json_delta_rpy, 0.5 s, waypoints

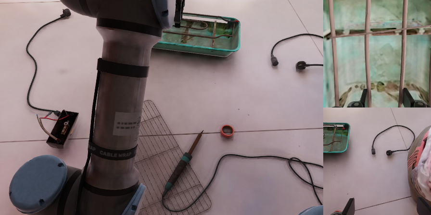R 375 -337 432, 50 1 -86, 1 -100 0, 87. L 748 101 97, 0 0 -100, 100 -2 0, 52. Camera -126 4 715, 58 11 -81, 19 -98 0

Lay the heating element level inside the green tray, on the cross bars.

{"left": {"position": {"x": -0.3, "y": -5.9, "z": -38.0}, "rotation": {"roll": 0.0, "pitch": 0.2, "yaw": 0.1}, "grip": 0.13}}
